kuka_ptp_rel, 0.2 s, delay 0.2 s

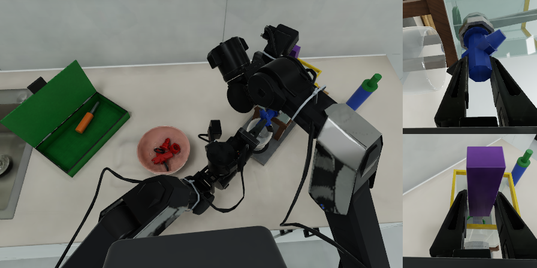R joints 33 129 -138 59 -75 50, 481 -231 286, 63 -70 -33, -72 -69 10, 22. L joints -54 150 -93 -63 8 -75, 415 -187 142, 70 -71 -1, -9 -10 99, 20. Camera 98 -2 722, 47 -4 -88, -9 -100 0

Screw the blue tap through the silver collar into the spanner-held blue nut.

R: PTP_REL {A1 0.14, A2 0.20, A3 -0.74, A4 0.88, A5 -0.11, A6 0.36}
R: GRIP(0.0)
L: PTP_REL {A1 -0.04, A2 0.05, A3 0.18, A4 -0.07, A5 0.20, A6 21.96}
L: GRIP(0.0)
